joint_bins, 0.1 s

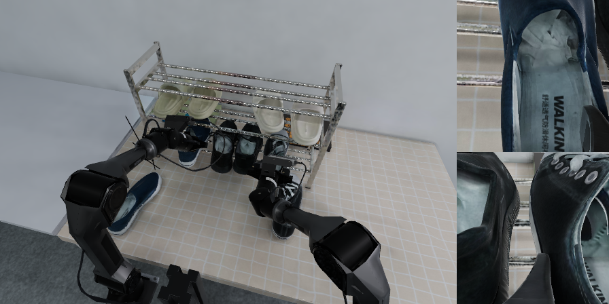R joints 47 118 -74 83 -47 -59, 456 -28 135, 93 -5 -37, -3 -100 6, 70. L joints -4 97 -70 -9 26 1, 464 263 149, 64 -9 -76, 0 -99 12, 10. Camera -96 -20 789, 65 18 -74, 27 -96 0

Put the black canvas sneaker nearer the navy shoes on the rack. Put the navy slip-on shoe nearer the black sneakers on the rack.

127 130 125 129 129 127 75 128 131 125 128 128 128 0
